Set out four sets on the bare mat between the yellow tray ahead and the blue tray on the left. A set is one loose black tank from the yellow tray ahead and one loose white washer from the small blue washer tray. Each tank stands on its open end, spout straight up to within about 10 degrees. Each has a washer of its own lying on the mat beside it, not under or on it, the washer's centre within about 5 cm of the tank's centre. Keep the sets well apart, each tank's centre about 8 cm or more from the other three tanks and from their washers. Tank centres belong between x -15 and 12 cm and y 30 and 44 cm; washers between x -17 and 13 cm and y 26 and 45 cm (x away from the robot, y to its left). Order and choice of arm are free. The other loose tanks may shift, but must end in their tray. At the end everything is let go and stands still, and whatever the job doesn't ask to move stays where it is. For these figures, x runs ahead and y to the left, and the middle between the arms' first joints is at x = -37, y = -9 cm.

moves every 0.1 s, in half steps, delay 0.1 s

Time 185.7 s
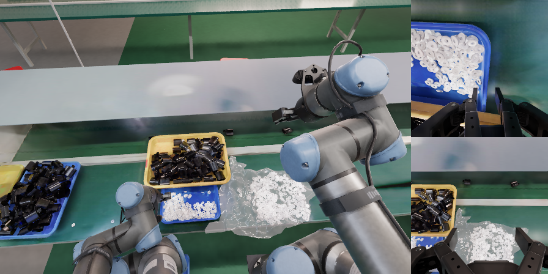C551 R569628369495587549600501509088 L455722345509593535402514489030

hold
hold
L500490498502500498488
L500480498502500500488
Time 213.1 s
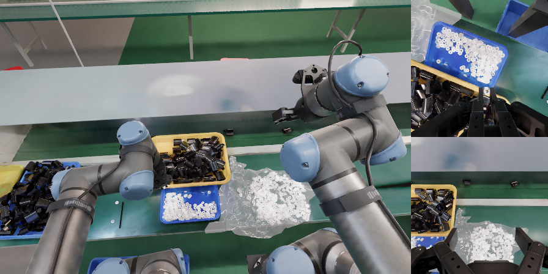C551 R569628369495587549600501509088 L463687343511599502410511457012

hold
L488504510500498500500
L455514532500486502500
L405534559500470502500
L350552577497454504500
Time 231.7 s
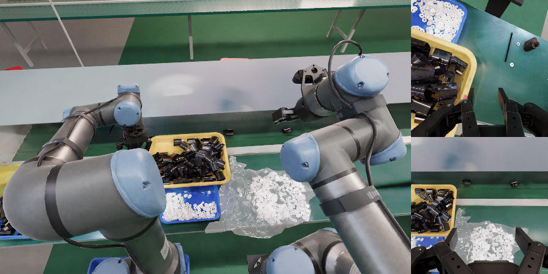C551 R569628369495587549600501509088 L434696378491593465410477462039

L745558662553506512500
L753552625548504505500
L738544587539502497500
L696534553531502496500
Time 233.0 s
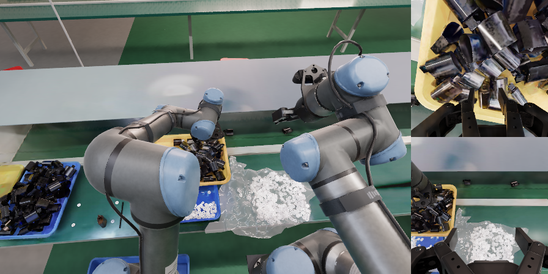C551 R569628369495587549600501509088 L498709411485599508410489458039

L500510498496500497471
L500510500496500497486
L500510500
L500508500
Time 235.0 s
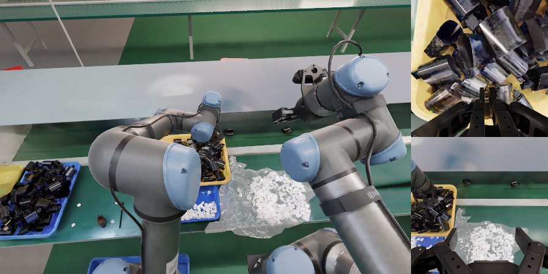C551 R569628369495587549600501509088 L498715411486599505410490458009

hold
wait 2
L500504500498500500490
L500504500498500500490
L500502500498500500491
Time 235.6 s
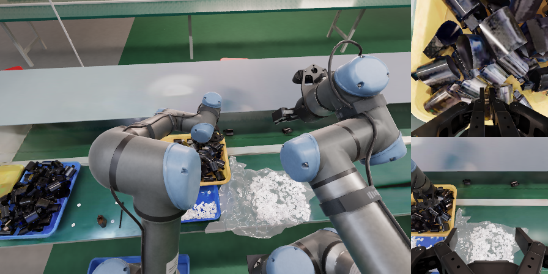C551 R569628369495587549600501509088 L498716411486599505410490458007

L498500500500500500495
L498500500500500500495
L498500500500500500495
L498492502
L496486501
L496464501
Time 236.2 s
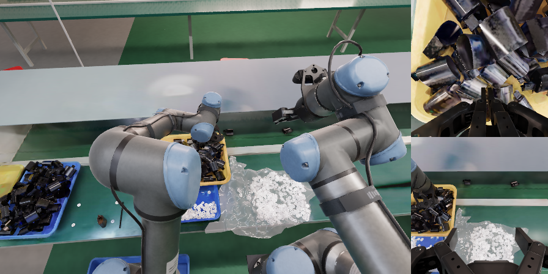C551 R569628369495587549600501509088 L498716411486599504410489458005

L498444502
L487418493498500498495
L474406485495502495495
L447402467489502492495
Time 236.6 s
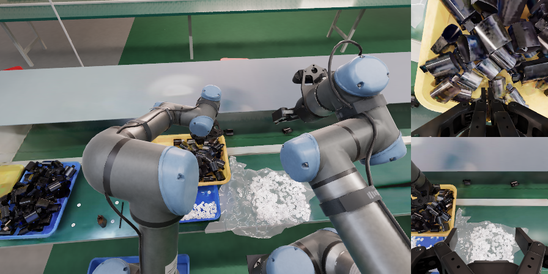C551 R569628369495587549600501509088 L497706410487599503410489458005

L430406454485502491495
L415410443485502491495
L416410441485502491495
L417410443485502491495
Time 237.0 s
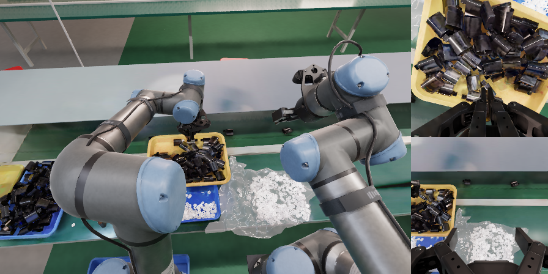C551 R569628369495587549600501509088 L484689402492600495409491460005

L417410443483502491495
L417410445485502491495
L415410443485502491495
L415410443485502491495
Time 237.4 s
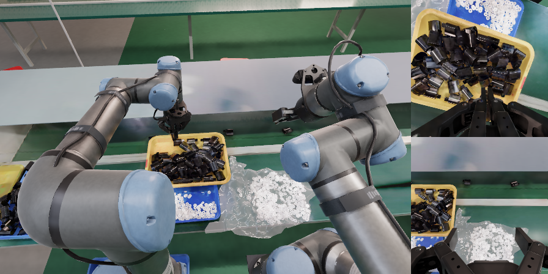C551 R569628369495587549600501509088 L470674392498599485408492462005

L417408443486502489495
L448440463491502494495
L476472485
hold
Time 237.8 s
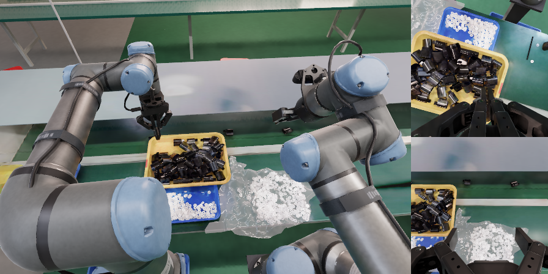C551 R569628369495587549600501509088 L457660383503597477407494464005

hold
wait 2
L474518497494498501495
L405566485475496505495
L315630454446496508495
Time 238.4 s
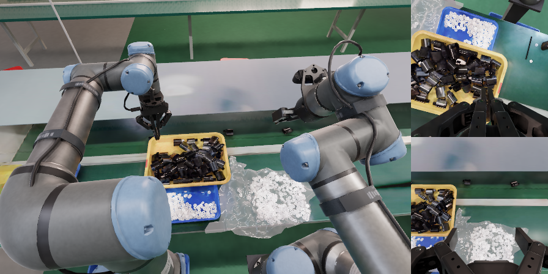C551 R569628369495587549600501509088 L454662383502597475407492464005

L241674406420498505495
L318622421443498499495
L312620386435500487495
L307620342428502474495
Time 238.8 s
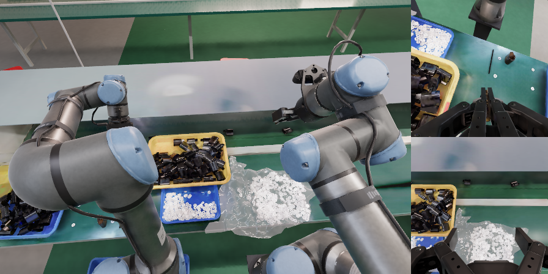C551 R569628369495587549600501509088 L418687370501580441408477468005

L328606356434502475495
L363582347441502466495
L384570343445500457495
L368582309439500445495
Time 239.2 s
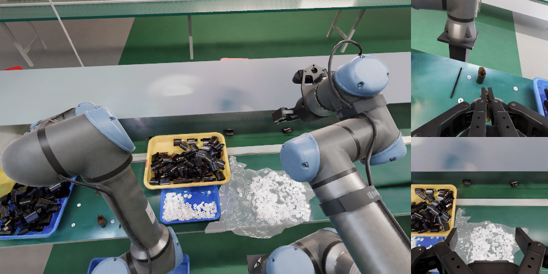C551 R569628369495587549600501509088 L389704344511550414404483478005

L425548375463500460495
L471520441485500481495
L495504485495500495495
hold
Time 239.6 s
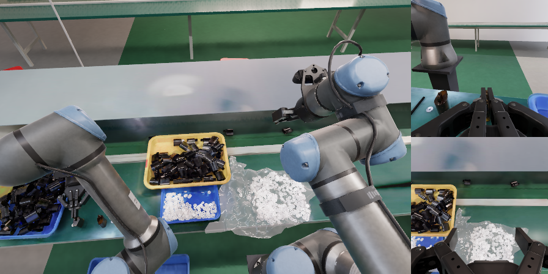C551 R569628369495587549600501509088 L375713323520526406402500479005

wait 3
L500502500
L500504500
L500506500
L500506500
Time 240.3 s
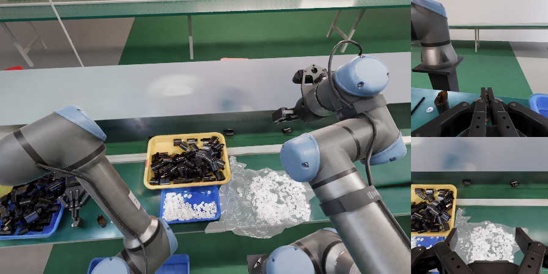C551 R569628369495587549600501509088 L376713323520526405402500480005

L500506500
L500506500
L500506500
L500506500
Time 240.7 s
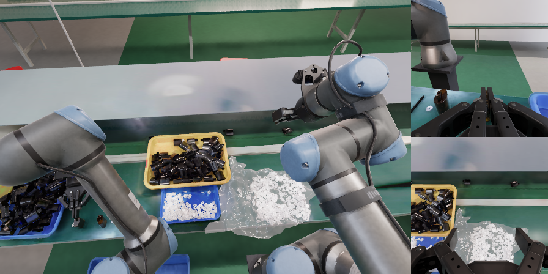C551 R569628369495587549600501509088 L376714323520526405402500480005

L500506498
L502506498
L502504498
hold
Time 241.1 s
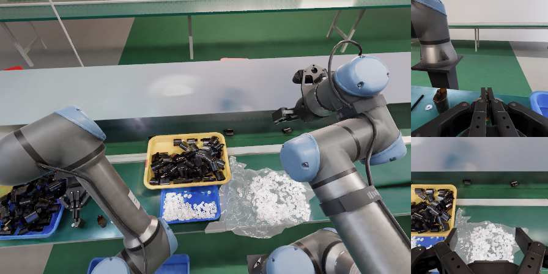C551 R569628369495587549600501509088 L376715323520526405402500480005

hold
hold
L500502500500500500539
L500500500500500500539
L500478500500500500539
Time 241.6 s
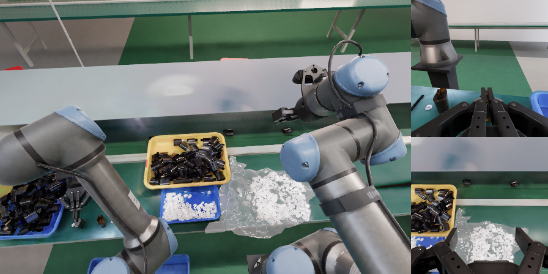C551 R569628369495587549600501509088 L376715323520526405402500480010

L500452500500500500527
L508420510509496506515
L519404518518494510500
L526422523529490516500
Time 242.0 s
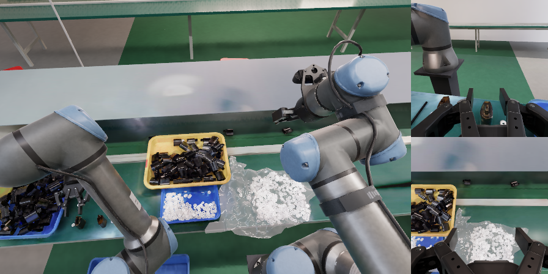C551 R569628369495587549600501509088 L377706324520528406402499478043

L524450523535490519500
L522474523538488524500
L522472523538488524500
L522472521538486524500
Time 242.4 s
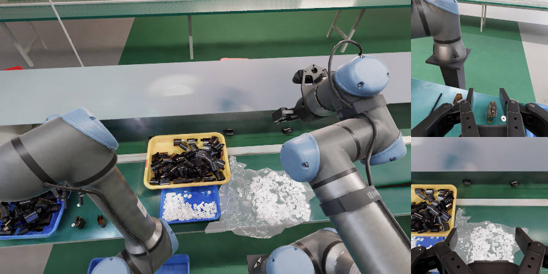C551 R569628369495587549600501509088 L381697328521550416405492471043

L522472521539486522500
L522472521539486522500
L522472523539488522500
L522470523538488524500
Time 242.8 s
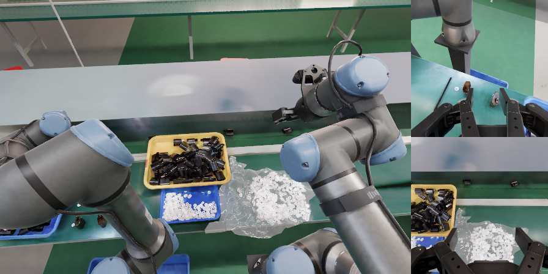C551 R569628369495587549600501509088 L385692332519571432409487461043

L522470523538488524500
L513480515524492515500
L505492505511496506500
hold
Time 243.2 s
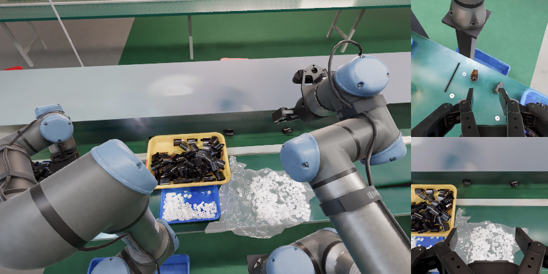C551 R569628369495587549600501509088 L388688335513585449413485453043

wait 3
L501502506
L502510523503500507500
L503520547505498517500
L508530573511496527500
L516540595514494531500
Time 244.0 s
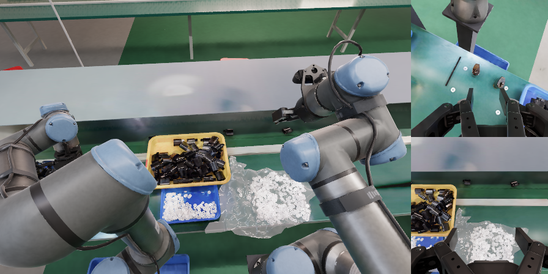C551 R569628369495587549600501509088 L389690341508587451415481451043

L528546616520494534500
L545550635525492538500
L563552645533490539500
L584550653539488538500
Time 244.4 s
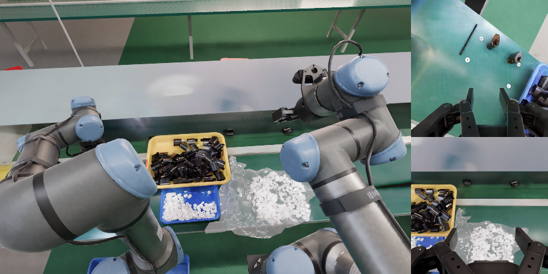C551 R569628369495587549600501509088 L394698362490593463423470444043

L606548653544488533500
L630542650550486528500
L650538639553486521500
L665532626555486513500
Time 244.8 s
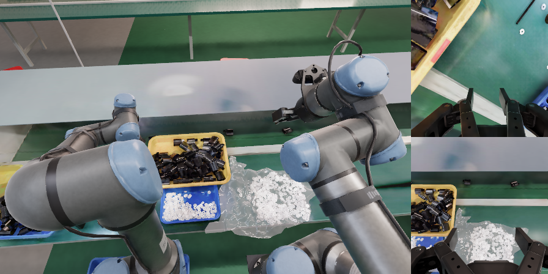C551 R569628369495587549600501509088 L414706389473596489434474430043

L674526610554488506500
L678520588551488500500
L676514569548488495500
L666510549543490490500
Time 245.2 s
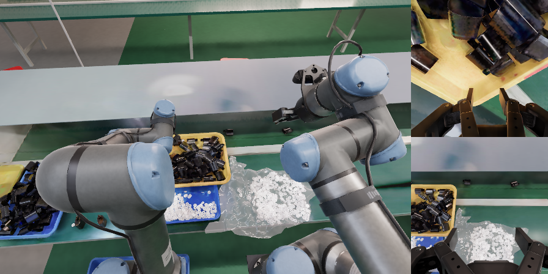C551 R569628369495587549600501509088 L445711409469593519441497419043

L648508533537492487500
L625506518531494488500
L594504510522496490500
L558502503514498492500
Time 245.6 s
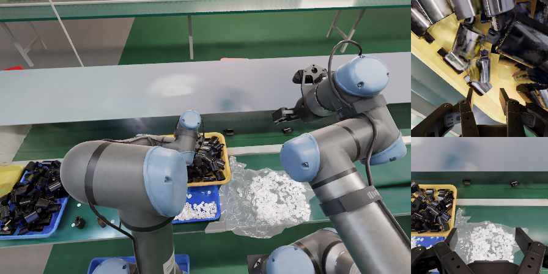C551 R569628369495587549600501509088 L471712415475589539446520419043

L524502503505498497500
L508502500
hold
hold
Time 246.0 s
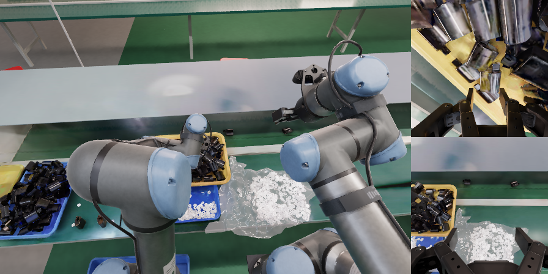C551 R569628369495587549600501509088 L476712415476588542447524419043

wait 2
L498506500
L496512499
L496516499502500498500
L496512499
L498510498
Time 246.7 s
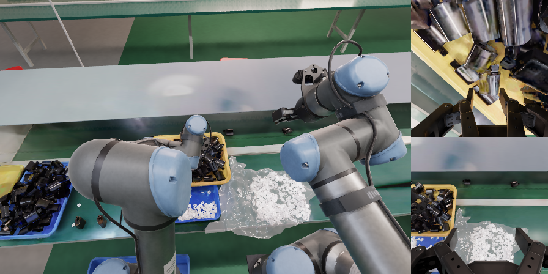C551 R569628369495587549600501509088 L476713415476587542447525419043

L498510498
L498512498
L498512500
L498508500
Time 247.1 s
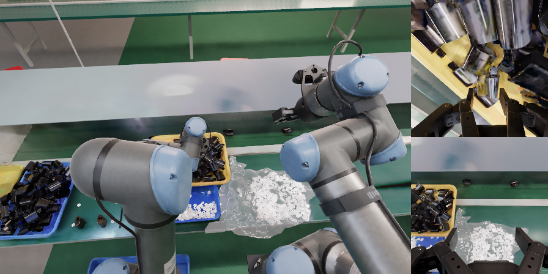C551 R569628369495587549600501509088 L475715415477587543447526419043

L500508500
L500508498
L500508498
L500508498
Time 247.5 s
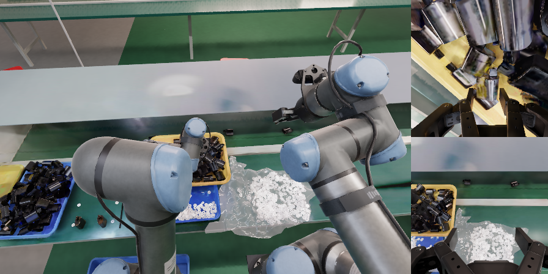C551 R569628369495587549600501509088 L475716415477587543447525419043

L500508500
L500508500
L500506500
L500506500
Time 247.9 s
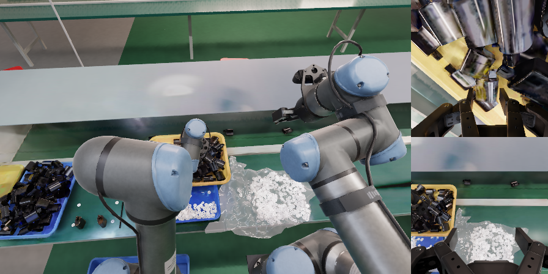C551 R569628369495587549600501509088 L475717415477587543447526419043

L502506500
L502508500
L502506500
L500506502
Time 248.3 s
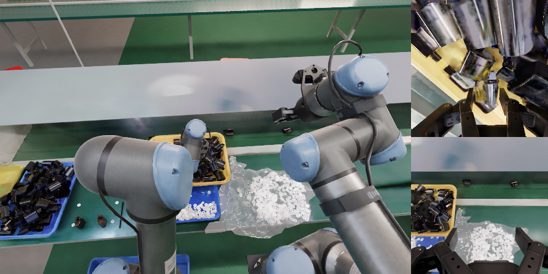C551 R569628369495587549600501509088 L475718415477587543447525419043

L500506500
L502506502
L502506500
L502504500
